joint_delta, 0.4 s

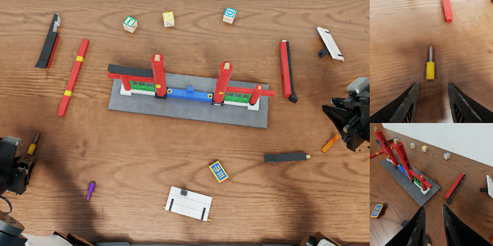R joints -32 73 54 -42 -57 -56, 308 -277 220, 67 55 -50, 64 -77 0, 25. L joints 59 98 36 -16 43 70, 234 430 24, 68 -19 -71, -26 -97 0, 44. Camera 31 37 885, 33 -1 -94, 1 -100 1

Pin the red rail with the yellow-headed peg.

R500500500500500500501 L467525504550497465501
